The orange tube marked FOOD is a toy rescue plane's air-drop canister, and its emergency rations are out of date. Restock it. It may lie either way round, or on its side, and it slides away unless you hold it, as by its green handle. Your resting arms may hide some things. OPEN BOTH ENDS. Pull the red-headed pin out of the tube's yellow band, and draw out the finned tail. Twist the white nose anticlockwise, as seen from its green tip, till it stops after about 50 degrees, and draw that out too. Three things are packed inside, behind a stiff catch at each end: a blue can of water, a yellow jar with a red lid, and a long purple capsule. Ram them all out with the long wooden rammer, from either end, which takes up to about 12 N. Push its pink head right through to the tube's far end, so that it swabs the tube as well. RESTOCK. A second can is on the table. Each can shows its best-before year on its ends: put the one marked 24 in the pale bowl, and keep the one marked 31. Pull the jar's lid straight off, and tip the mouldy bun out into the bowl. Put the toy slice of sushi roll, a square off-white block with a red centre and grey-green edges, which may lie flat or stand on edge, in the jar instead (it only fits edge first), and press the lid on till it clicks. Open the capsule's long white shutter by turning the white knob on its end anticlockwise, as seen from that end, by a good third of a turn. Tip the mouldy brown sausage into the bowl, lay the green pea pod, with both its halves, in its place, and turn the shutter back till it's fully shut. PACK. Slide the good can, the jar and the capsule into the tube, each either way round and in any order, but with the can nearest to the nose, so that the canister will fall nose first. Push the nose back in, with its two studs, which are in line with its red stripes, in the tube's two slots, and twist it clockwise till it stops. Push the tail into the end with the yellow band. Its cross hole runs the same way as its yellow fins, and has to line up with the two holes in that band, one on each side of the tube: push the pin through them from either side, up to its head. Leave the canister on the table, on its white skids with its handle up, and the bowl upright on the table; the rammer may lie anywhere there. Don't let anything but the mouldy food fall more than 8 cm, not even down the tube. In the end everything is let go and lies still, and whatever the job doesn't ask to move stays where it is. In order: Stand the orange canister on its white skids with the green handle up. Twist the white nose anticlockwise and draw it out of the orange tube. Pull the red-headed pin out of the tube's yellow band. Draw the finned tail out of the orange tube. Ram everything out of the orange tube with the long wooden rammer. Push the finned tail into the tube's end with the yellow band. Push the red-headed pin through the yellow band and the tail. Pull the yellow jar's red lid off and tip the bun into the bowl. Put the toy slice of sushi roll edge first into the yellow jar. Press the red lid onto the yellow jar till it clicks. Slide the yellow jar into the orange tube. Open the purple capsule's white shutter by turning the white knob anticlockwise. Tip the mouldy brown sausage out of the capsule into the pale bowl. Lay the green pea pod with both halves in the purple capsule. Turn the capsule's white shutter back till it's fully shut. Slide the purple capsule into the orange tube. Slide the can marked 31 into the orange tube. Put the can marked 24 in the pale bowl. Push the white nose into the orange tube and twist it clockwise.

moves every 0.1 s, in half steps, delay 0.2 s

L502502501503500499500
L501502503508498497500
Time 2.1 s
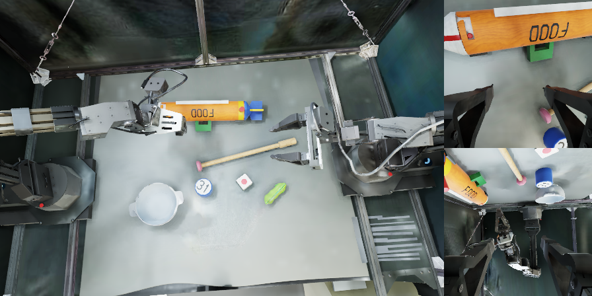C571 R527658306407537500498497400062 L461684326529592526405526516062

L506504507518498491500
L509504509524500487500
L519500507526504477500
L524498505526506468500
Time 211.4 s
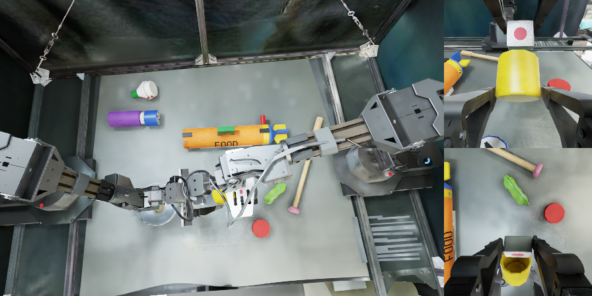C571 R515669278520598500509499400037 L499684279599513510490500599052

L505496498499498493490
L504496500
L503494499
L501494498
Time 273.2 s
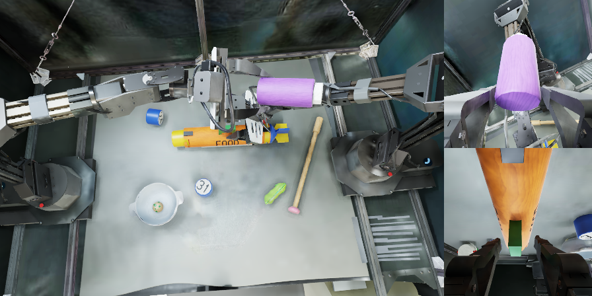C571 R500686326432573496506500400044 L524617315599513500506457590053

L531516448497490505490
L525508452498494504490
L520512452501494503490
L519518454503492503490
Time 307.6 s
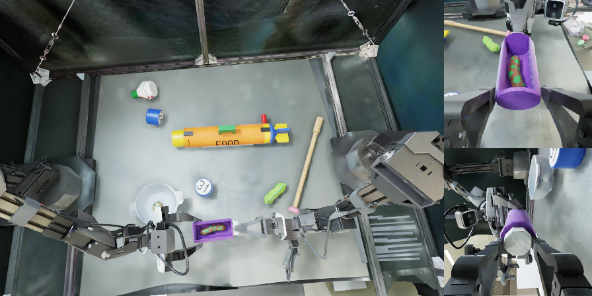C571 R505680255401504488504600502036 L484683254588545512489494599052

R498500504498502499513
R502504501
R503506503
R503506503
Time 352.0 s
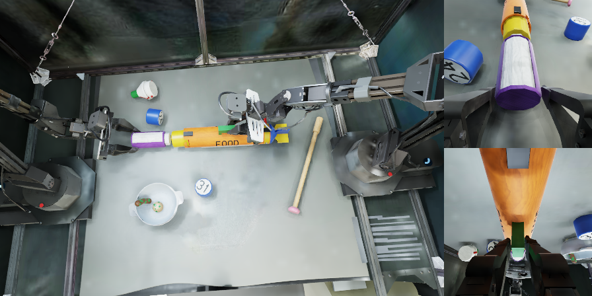C571 R501686327432573495506499400016 L432701323590543497498510599052

L539496507511500501490
L531496505510500498490
L527496508510500498490
L525496507509500500490
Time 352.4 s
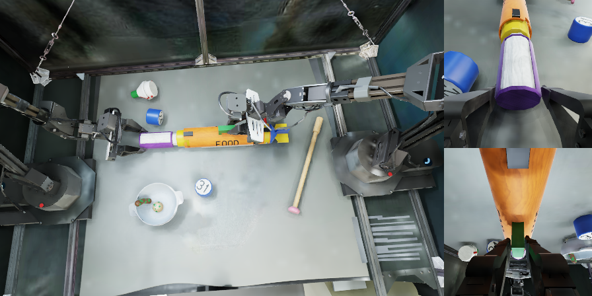C571 R501686327432573495506499400016 L439701323590544500497505600052

L523498506507500499490
L522498506507500499490
L516496508507500499490
L519496507
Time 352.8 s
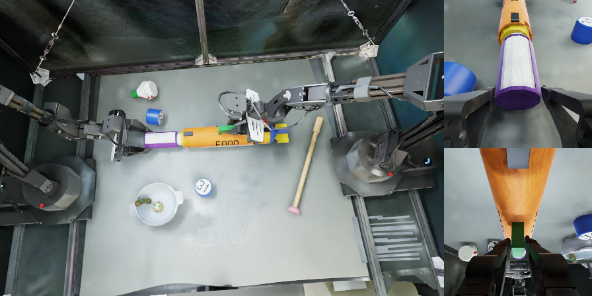C571 R501686327432573495506499400016 L441700324590544502497502600052

L521496507504502500490
L519496507506502501490
L513496506
L508496506
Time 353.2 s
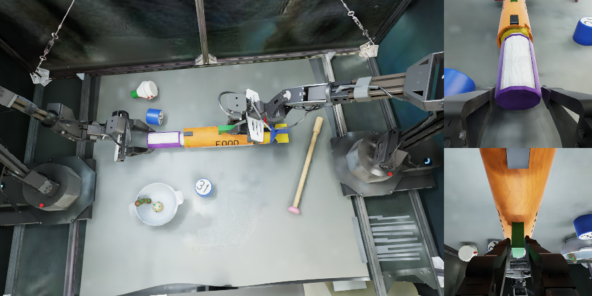C571 R501686327432573495506499400016 L444701324589545502497500600052

L508494506
L507494508
L507494508
L507494508
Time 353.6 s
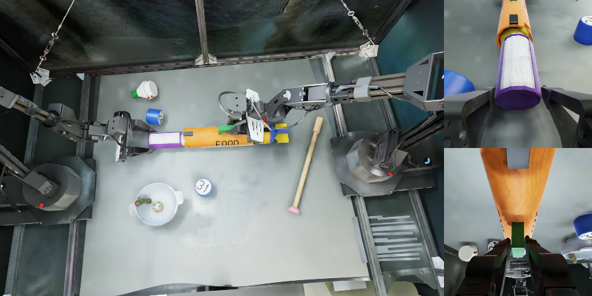C571 R501686327432573495506499400016 L444701324589545502498499600052

L507494508
L507494508
L506494505
L506494505
L506494505
L506494505
L505494504
L505494504
L505494504
L505494504
L505494504
L505494504
L503494503
L497496501499500497490
L497496501
L497496501
L497498503
L497498503
L497498503
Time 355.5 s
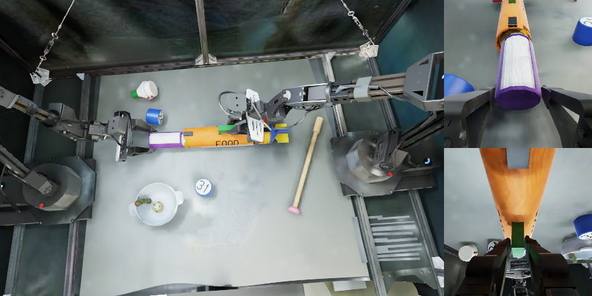C571 R501686327432573495506499400016 L444700324590544502499499600052

L496500505
L496500505
L496500505
L496500505
L496500505
L497500503
L496500505
L497500503
L497500503
L497500503
L497500503
L497498503
L496498505
L497498503
L497498503
L497500503
hold
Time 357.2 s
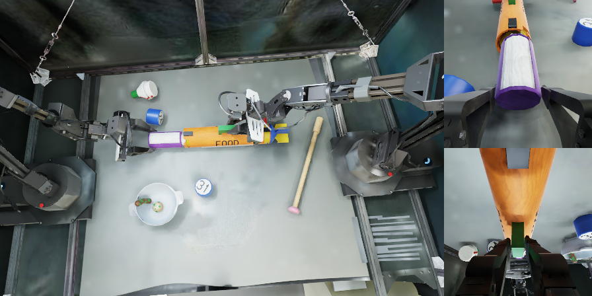C571 R501686327432573495506499400016 L444700324590544502499498600052

hold
hold
hold
hold
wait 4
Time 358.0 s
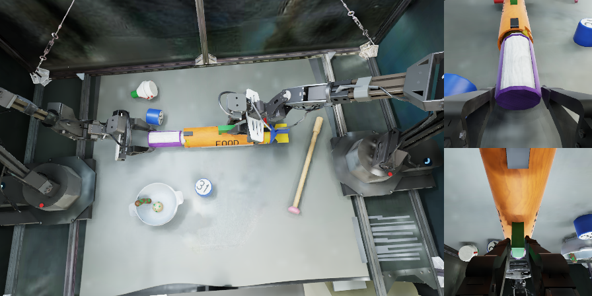C571 R501686327432573495506499400016 L444700324590544502498499600052

hold
L503500499
L506498501
L513498500504502502490
L522500499506502501490
L530500501506502501490
L534500503509504500490
L540502503509504500490
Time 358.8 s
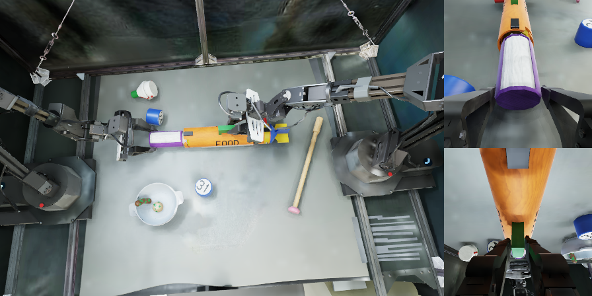C571 R501686327432573495506499400016 L446700324590544504497498600052

L549502503507504499490
L555498499
L553498500
L544496501
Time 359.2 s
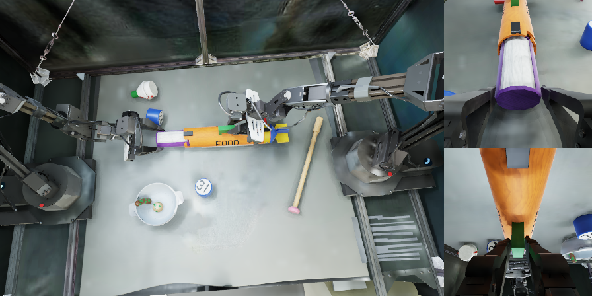C571 R501686327432573495506499400016 L452700325589545505497496600052

L538500500
L535498501
L531500499
L529498500
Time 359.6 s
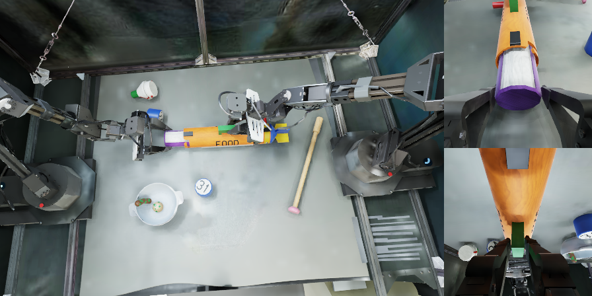C571 R501686327432573495506499400016 L458700325590544504498495600052

L527498499
L525500498
L527498499
L521500499
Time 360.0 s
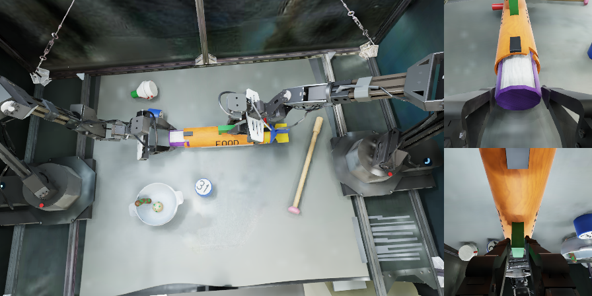C571 R501686327432573495506499400016 L461700325590544504498495600052

L516498499
L512498497
L512498499
L510498498
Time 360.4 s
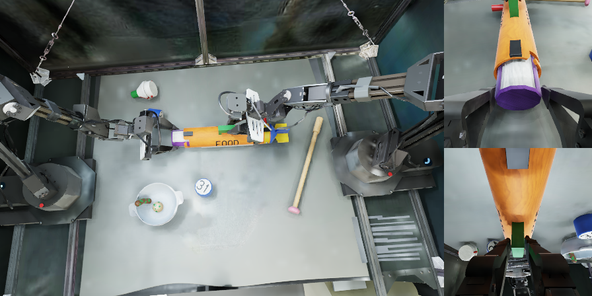C571 R501686327432573495506499400016 L462700325590544504498495600052

L510498498
L510498498
L510498498
L510498498
L510498498
L510498498
L510498498
L510498498
L510498498
L510498498
L510498498
L510498498
L508498497
L508500497
L508498497
L506500496
L505498498
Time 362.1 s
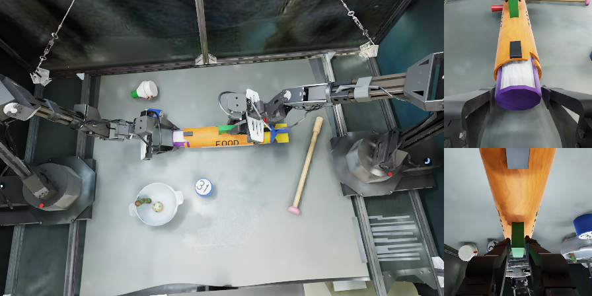C571 R501686327432573495506499400016 L463700325590544504498495600052

L505498498
L505498498
L505498498
L505498498
L505498498
L505498498
L505498498
L505498498
L505498498
L505498498
L505498498
L505498498
L505498498
L505498498
L505498498
L505498498500502500514
L505498498500500500510
L504498500500500500508
hold
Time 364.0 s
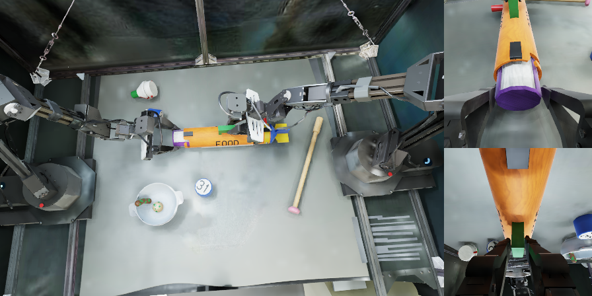C571 R501686327432573495506499400016 L464700325590544504499495600059

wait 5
L499498502
L497498501
L482498501
L470496499
L470498499
